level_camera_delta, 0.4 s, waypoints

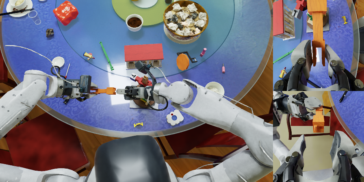R -68 821 310, -91 38 18, 41 88 22, 50. L -184 867 332, 80 59 13, -4 26 -96, 24. Camera 1139, -1 93 36, 100 1 0

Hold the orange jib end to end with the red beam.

R501500500500500500498 L510494498501504500477
